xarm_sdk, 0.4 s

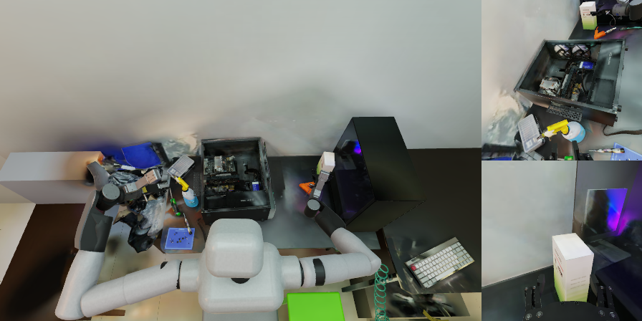R 543 -463 160, 88 -43 -18, -44 -90 1, 70. L 373 319 366, 50 -52 -69, -85 -42 -31, 23. Camera -120 5 1346, 53 -1 -85, -2 -100 0
right.set_servo_cartesian([543.3, -463.3, 159.9, 177.9, -79.6, -23.8])
right.set_gripper_position(843)
left.set_servo_cartesian([372.7, 319.5, 366.3, -155.9, -41.0, -80.2])
left.set_gripper_position(280)

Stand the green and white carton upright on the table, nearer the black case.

right.set_servo_cartesian([543.4, -477.5, 157.0, 178.1, -79.9, -25.8])
right.set_gripper_position(850)
left.set_servo_cartesian([372.8, 319.4, 366.4, -156.0, -41.0, -80.0])
left.set_gripper_position(284)
